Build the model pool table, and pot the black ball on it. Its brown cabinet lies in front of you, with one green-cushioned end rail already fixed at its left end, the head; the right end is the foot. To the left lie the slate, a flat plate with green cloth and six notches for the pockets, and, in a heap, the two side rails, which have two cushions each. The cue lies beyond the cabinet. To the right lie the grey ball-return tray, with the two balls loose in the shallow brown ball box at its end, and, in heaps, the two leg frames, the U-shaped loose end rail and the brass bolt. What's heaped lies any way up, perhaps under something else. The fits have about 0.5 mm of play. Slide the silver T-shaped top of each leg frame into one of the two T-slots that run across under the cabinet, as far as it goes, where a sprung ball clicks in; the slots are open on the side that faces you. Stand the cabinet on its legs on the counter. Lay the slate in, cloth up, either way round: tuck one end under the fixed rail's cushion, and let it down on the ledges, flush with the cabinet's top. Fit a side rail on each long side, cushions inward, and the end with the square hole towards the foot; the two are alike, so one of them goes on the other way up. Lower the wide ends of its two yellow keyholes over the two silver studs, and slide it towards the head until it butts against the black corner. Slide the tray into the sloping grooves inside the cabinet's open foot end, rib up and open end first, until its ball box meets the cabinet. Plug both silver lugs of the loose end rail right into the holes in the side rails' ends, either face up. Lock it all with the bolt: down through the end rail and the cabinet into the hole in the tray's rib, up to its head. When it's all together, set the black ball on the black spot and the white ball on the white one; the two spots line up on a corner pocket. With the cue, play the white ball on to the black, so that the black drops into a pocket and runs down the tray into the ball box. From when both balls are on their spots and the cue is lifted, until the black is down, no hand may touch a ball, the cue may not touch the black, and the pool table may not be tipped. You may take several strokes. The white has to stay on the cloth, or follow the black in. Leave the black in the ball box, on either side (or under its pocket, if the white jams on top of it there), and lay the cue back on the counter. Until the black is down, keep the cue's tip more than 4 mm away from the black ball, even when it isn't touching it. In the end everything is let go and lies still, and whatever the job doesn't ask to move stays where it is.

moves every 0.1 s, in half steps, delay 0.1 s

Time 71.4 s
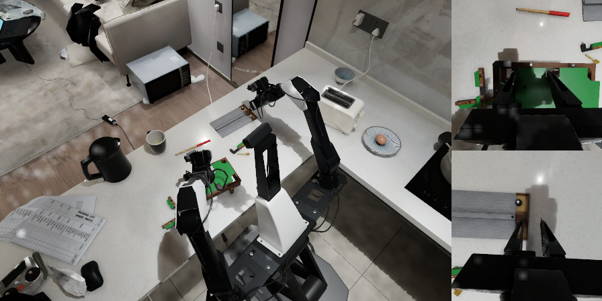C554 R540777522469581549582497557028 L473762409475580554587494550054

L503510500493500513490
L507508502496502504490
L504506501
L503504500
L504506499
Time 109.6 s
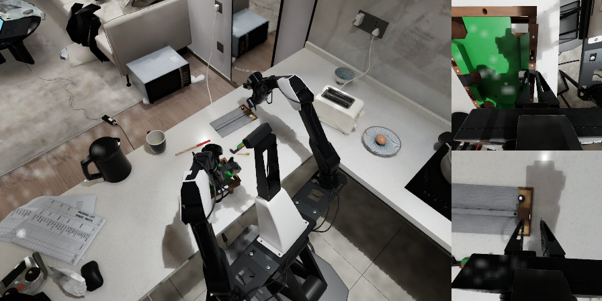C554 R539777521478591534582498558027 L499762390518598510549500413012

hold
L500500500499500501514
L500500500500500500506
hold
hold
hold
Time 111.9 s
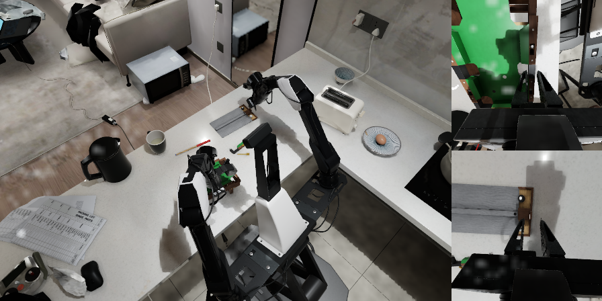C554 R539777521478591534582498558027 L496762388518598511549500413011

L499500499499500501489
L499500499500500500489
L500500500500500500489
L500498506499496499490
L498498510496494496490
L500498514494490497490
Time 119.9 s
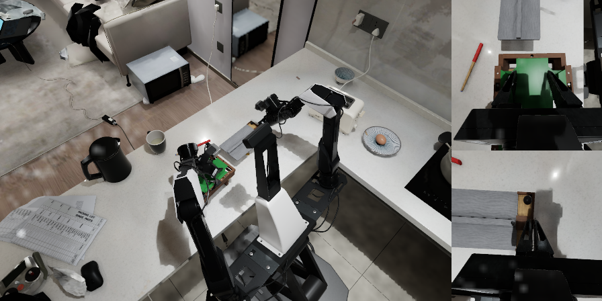C554 R546772482459583537571503571005 L495761419548570553573502432055

R502492456500494506495 L500508497
R502494465 L499508499
R495492474 L500508497
R488492481 L500508497
R486492486 L499508499
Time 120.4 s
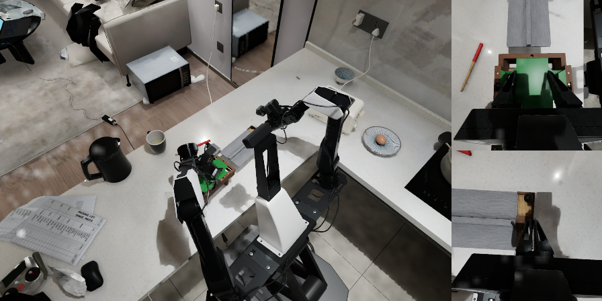C554 R546772474458583536569504572005 L495761419548570553573502432055

R487492487 L500508497
R487494487 L500508497
R487494487 L499508499
R490494490 L499508499
R494494494 L500508497
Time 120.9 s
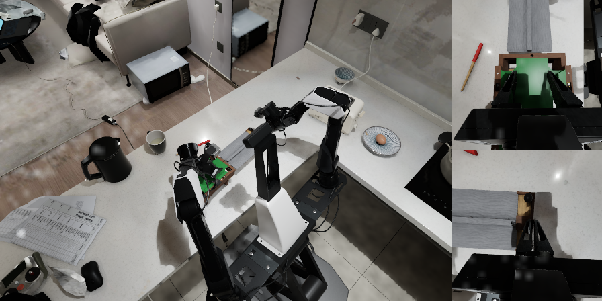C554 R543772472457583536569504572005 L495761419548570553573502432055

R497494497 L500508497
R499494499 L499508499
R500494500 L500508497
R500494500 L500508497
R500496500 L500508497
R499494501 L499508499
R499496501 L500508497
L500508497
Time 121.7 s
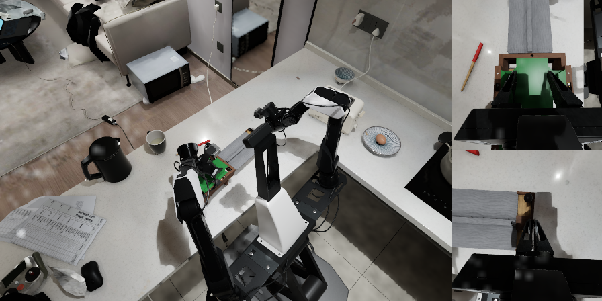C554 R543771471457583536569504572005 L495761419548570553573502432055

L499508499
L499508499
L500508497
L500508497
R497498497 L500508497
R496498493 L500508497
R493498490 L499508499
R493498490 L500508497
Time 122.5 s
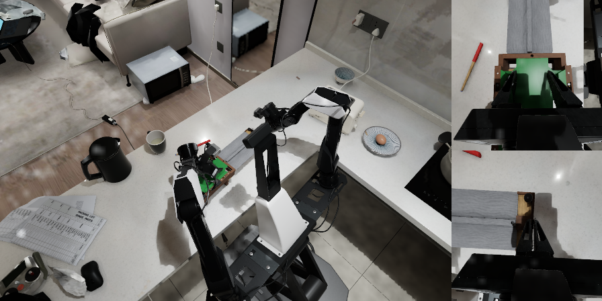C554 R542771470456582536569505572005 L495761419548570553573502432055

R496500493 L500508497
L500508497
L499508499
L500508497
L500508497
L500508497
L500508497
L500508497
L500508497
L499508499
L499508499
L500508497
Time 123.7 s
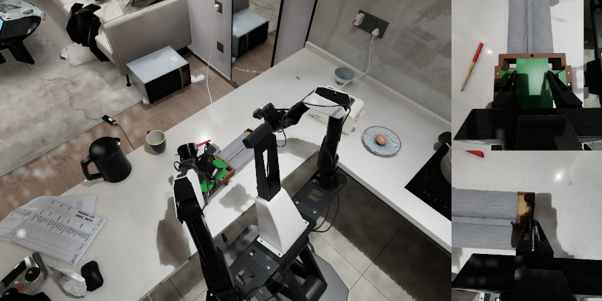C554 R542771470456582536569505572005 L495761419548570553573502432055

L500508497
R497500494 L499508499
R493500490 L500508497
R492500489 L500508497
R492500489 L500508497
R492498491 L500508497
R493498493 L499508499
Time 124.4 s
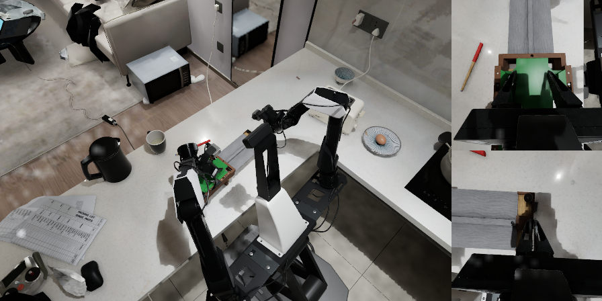C554 R540771467457583536569504572005 L495761419548570553573502432055

R492498494 L500508497
R489498491 L500508497
R487498490 L500508497
R487498487 L500508497
R490500490 L500508497
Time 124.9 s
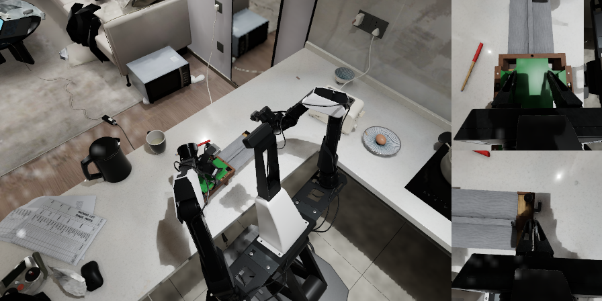C554 R538770465457583536569504572005 L495761419548570553573502432055

R494500494 L500508497
L500508497
L500508497
L500508497
L500508497
L500508497
L500508497
L500508497
L500508497
L500508497
L500508497
L500508497
L500508497
R492498494 L500508497
R485498487 L500508497
R481500480 L500508497
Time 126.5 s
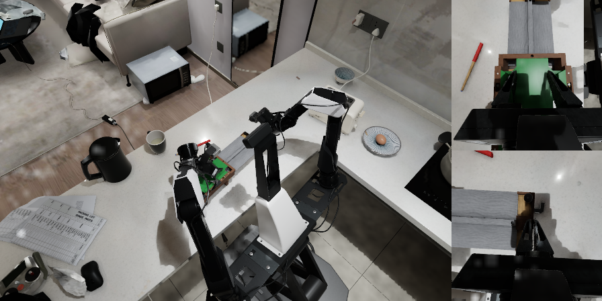C554 R536770464457582536569504572005 L495761419548570553573502432055

R479500478500498500496 L500508497
R476498476 L500508497
R475498471 L500508497
R474498470500498500514 L500508497
R472500471500498500505 L500508497
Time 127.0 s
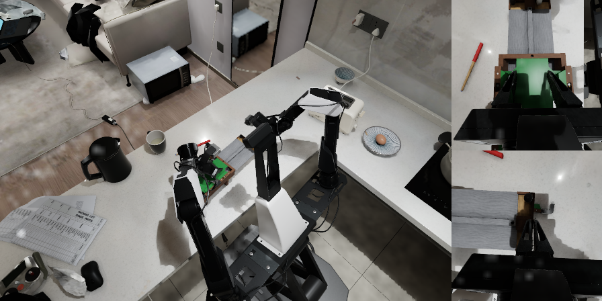C554 R531770458456582537568504573007 L495761419548570553573502432055

R471500467 L500508497
R467502460 L500508497
R457502447 L500508497
R453502443 L500508497
R454502441 L500508497
